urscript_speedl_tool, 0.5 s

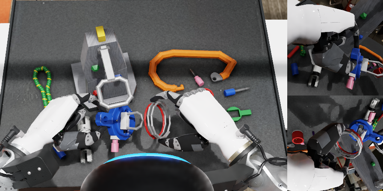R 51 720 283, -80 58 17, -21 -52 82, 71, tips 6 56 185, -4 144 181, -14 82 116, -32 84 115, -51 89 116. L -55 731 284, 90 41 14, 3 25 -97, 26, tips -3 -79 182, -12 -122 179, -21 -81 116, -38 -83 114, -56 -87 113. Camera 861, 3 91 42, 100 -3 0

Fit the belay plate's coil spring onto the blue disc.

speedl(in_tool([0.001, 0.001, 0.018, 0.00, 0.00, 0.00]), a=5) # right
rq_move(187) # right
set_thumb([0.000, 0.000, 0.000]) # right
set_index([0.000, 0.000, 0.000]) # right
set_middle([0.000, 0.000, 0.000]) # right
set_ring([0.000, 0.000, 0.000]) # right
set_little([0.000, 0.000, 0.000]) # right
speedl(in_tool([0.000, 0.000, 0.000, 0.00, 0.00, 0.00]), a=5) # left
rq_move(255) # left
set_thumb([0.000, 0.000, 0.000]) # left
set_index([0.000, 0.000, 0.000]) # left
set_middle([0.000, 0.000, 0.000]) # left
set_ring([0.000, 0.000, 0.000]) # left
set_little([0.000, 0.000, 0.000]) # left
